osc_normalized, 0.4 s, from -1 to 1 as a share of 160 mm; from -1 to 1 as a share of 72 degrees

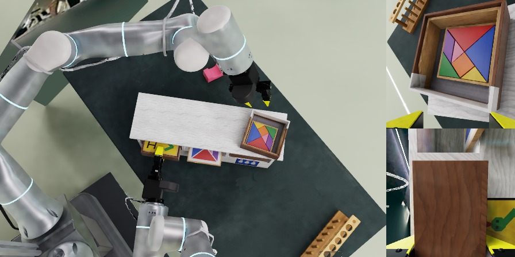R 466 28 115, 71 71 0, 0 0 -100, 46. L 815 -55 255, 16 -52 -84, -62 61 -50, 50. Camera 362 -313 1533, 17 23 -96, 81 -59 0

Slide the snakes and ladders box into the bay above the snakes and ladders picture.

[0.007, 0.000, -0.021, -0.002, 0.005, 0.002, -0.36, 0.000, 0.000, 0.000, 0.000, 0.000, 0.000, -0.18]
